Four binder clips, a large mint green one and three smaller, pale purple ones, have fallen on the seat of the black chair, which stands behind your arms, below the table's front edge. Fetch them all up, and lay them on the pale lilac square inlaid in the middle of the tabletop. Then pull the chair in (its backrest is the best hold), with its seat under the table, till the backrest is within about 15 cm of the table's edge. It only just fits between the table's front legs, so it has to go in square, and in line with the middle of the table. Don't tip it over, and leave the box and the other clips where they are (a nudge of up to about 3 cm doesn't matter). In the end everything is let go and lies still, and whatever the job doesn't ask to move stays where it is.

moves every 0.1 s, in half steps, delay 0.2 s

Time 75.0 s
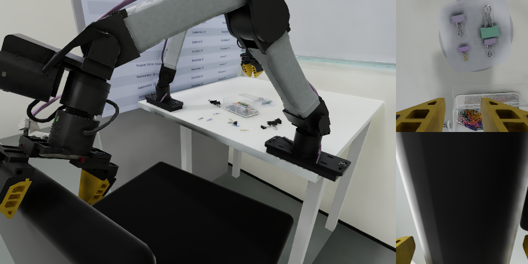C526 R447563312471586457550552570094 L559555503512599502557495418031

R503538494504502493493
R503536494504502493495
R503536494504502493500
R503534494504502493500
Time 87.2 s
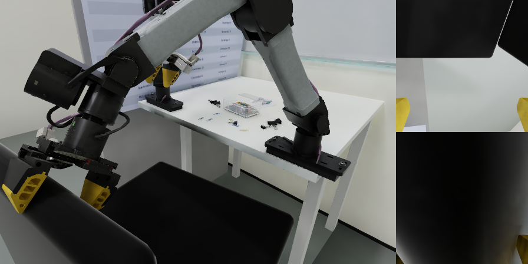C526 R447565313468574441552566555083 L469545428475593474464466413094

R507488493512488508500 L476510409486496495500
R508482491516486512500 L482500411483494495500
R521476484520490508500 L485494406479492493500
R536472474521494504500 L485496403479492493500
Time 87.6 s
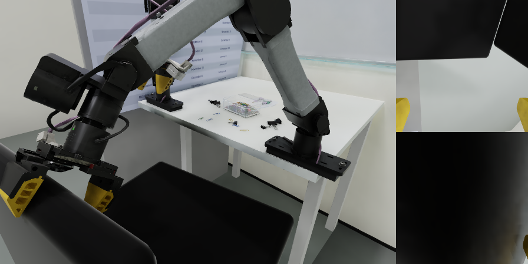C526 R447567313469575442551565557094 L463549419474593473462465415094

R550464468523496499500 L480498399479494493500
R542460476517498500500 L488496420483494495500
R552456469517498497500 L488494420483494495500
R561454462518500495500 L484494416481492493500
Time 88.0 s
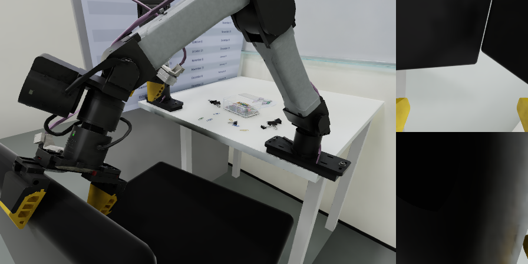C526 R450568311469581451550558564094 L459550407476591467462460417094

R572452453521500495500 L476496403480494492500
R563452460514498497500 L482498420483494495500
R558456459511498497500 L484496418483494495500
R554462460511498497500 L484494413481494493500
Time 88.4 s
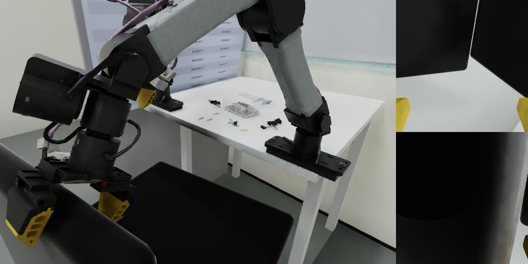C526 R457569306471587461553549570094 L454552396478590461461456419094

R557466458513500495500 L476496400480494492500
R549468463511498497500 L478496419481496493500
R540480472511500497500 L481498418481494493500
R529490487511504497500 L481496416481494493500
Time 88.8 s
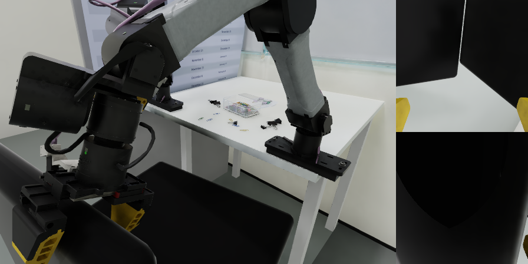C526 R464568299474591466553543573094 L450553385480588456461452422094

R525500491513504498500 L473496400479494493500
R521500492513504498500 L478496419481496493500
R520498494510502498500 L478496421481494493500
R517498494506500497500 L479496417481494493500
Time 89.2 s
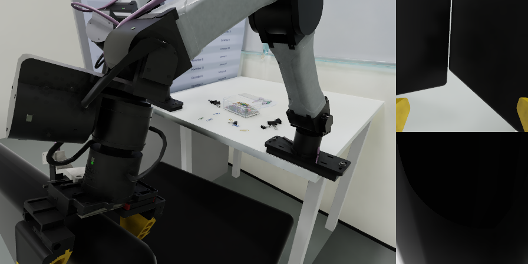C526 R468568296475592470554539575094 L445555374483585451460448424094

R518500495 L472496402480494492500
R517500497 L477498420484496493500
R517500497504498496492 L477500423483494492500
R517500497504496496492 L475498421483494492500
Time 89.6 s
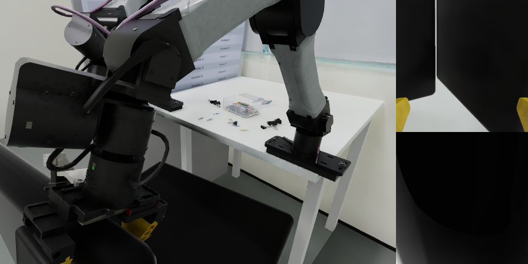C526 R469568295474593473555537575094 L439556363485582445460444427094

R517500497504496496495 L471498412480494492500
R518498495501496496500 L475500424483494492500
R517498497501496496489 L480502437484494493500
R515498495501498496490 L486500442487494493500
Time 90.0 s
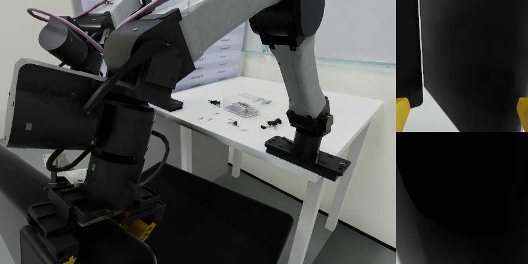C526 R469568295474593473555537575087 L433557352487579440459441431094

R513498495501498496494 L487496444487494493500
R508496494 L489498451489496495500
R504496496 L492502462491496495500
L495504468493496496500
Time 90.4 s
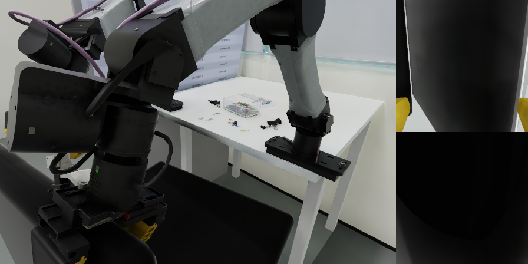C526 R470569295475594475555535576077 L430558344490576436458438433094

L496504472494496494500
L497504475494496494500
L497504475494496494500
L497506475496496496500
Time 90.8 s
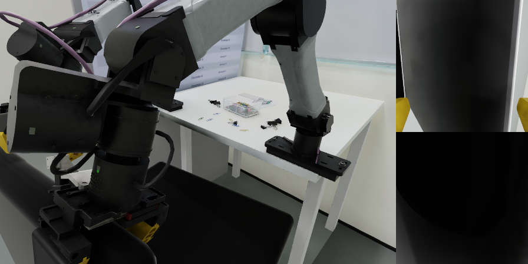C526 R471569295476594475555534576077 L428558341491574434458437435094

L499508480496496496500
R497498500499500501489 L502508486
R497498500499500501489 L505506491
R496498499497500503494 L505506491
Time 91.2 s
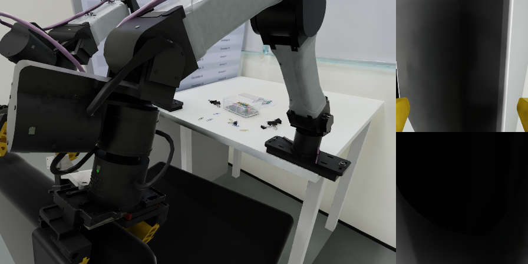C526 R471569295477594475555534576075 L426558338491573432458436436094

R494496497497500503495 L505506491
R494498497497500503495 L505506491
R494496497497500503460 L504506490
R494498497 L503502491
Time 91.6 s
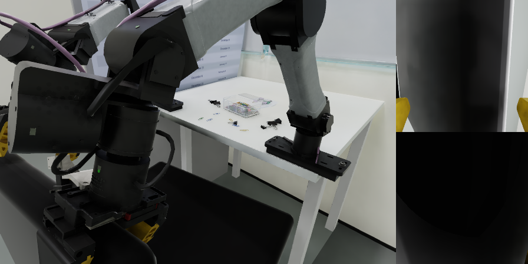C526 R471569295477594475555534576072 L426558338492573432457436436094

R494496497 L501496493
R494498497 L501492496
R494498497 L500492497
R494498497 L500492497
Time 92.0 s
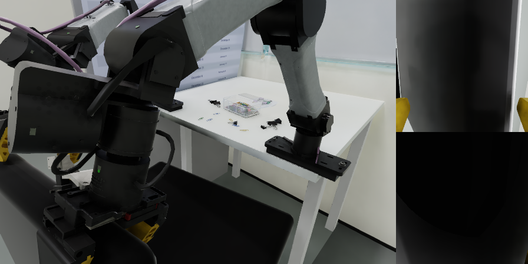C526 R471569295477594475555534576072 L427560338494574433457437435094

R494498497 L500494497
R494498497 L500496500
R497498497
R497498497
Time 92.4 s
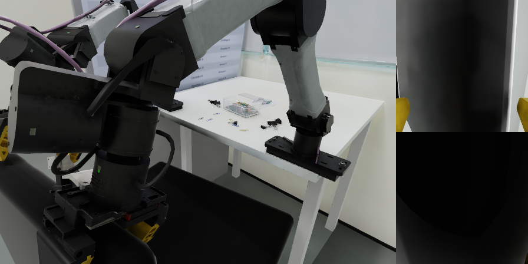C526 R471569295477594475555534576072 L427559337494573432458436436094

R497498497
R497498497
R497498497
R497498497
R497498497
R497498497
R497498497
R497498497
R497498497 L501500490
R497498497 L502500480
R497498497 L502508469
R497498497 L499528466
R497498497 L500544483510502498500
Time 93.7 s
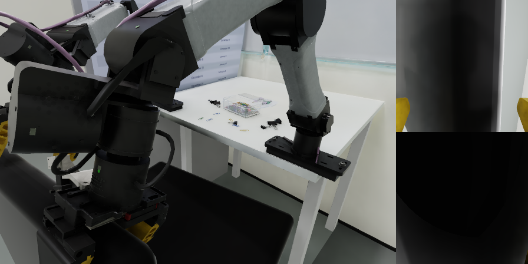C526 R471569295477594475555534576072 L426557335493571430458434438094

R497498497 L501554490513502498500
R497498497 L503548491511500500500
R497498497 L503538489508500500500
R497498497 L503532491506500500500
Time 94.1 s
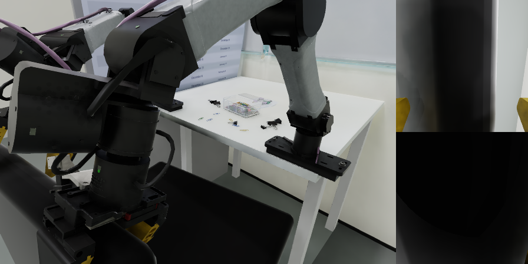C526 R471569295477594475555534576072 L425559331493571430457434438094

R497498497 L504532493506500500500
R497498497 L504534493506500500500
R496498496 L504534490506500500500
R497498497 L505534491507500501500
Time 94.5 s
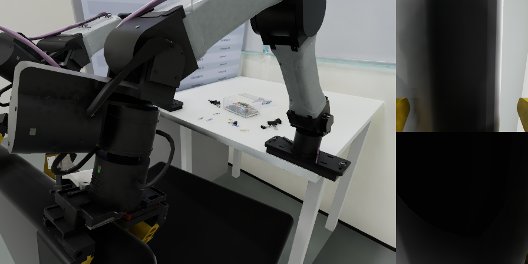C526 R471569295477594475555534576072 L425561329493571430457434438094

R497498497 L506532494508500500500
R497498497 L506528494506500500495
R497498497 L506528494504500501495
R497498497 L506526494
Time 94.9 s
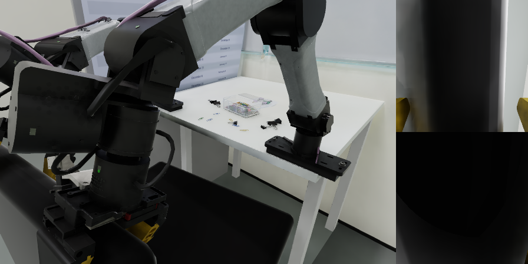C526 R471569295477594475555534576072 L425562328494572431457436437093

R497498497 L504524493
R498498496 L504524493
R498498496 L504524493
R497498497 L503522494501500501493
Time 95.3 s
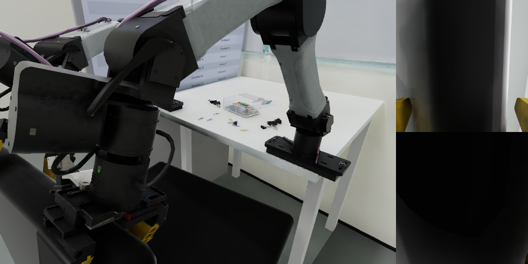C526 R471569295477594475555534576072 L425563328494573431456436436090

R497498497 L501512496500500503493
R497498497 L498498496
R497498497 L497494494
R497498497 L498494496
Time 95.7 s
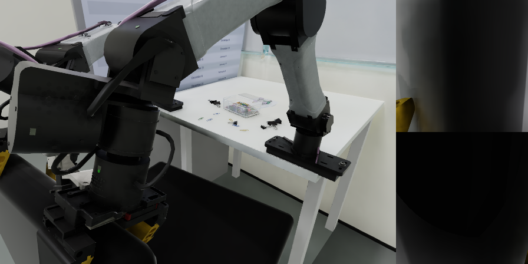C526 R471569295477594475555534576072 L426566328494574433456437435085

R497498497 L498494496
R497498497 L498494496499500501489
R497498497 L498494496499500501489
R497498497 L498494496499500501490
R497498497 L498496496
R497498497 L498496496
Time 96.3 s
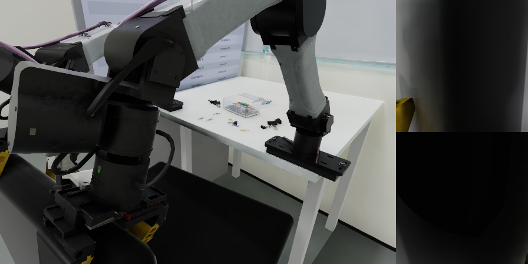C526 R471569295477594475555534576072 L426566328494574433456438435085

R497498497 L498496496
R497498497 L498496496
R497498497 L498496496
R497498497 L498496496
R497498497 L498496496
R497498497 L498496496
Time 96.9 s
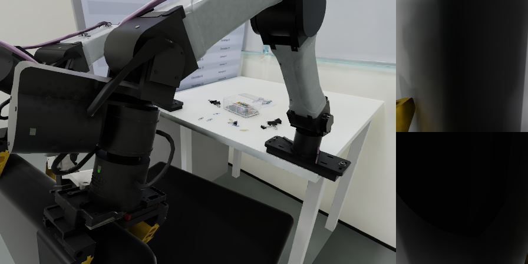C526 R471569295477594475555534576072 L426566328494574433456438435085

R497498497 L498496496
R497498497 L498496496
R497498497 L498496496
R497498497 L498496496
R497498497 L498496496
R498498496 L498496496
R497498497 L498496496
R497498497 L498496496
R497498497 L498496496
R497498497 L498496496
R497498497 L498496496
R497498497 L498496496
R500498508501506499490 L499484499497502500490
R502496524504512496490 L500474500496504499490
R504494534507516493490 L499462499494504497490
R508494544508522491490 L499448499491506497490
R508490552511526488490 L499438499490508496490
R511490561511530486490 L496428499490508496490
R512488569512532484490 L497422503487510496490
R512488578512536484490 L496416507487510496490
R510488579512536484490 L495420511487512496490
R509488583512538484490 L496422518489512495490
R506488586512538484490 L495422523489512495490
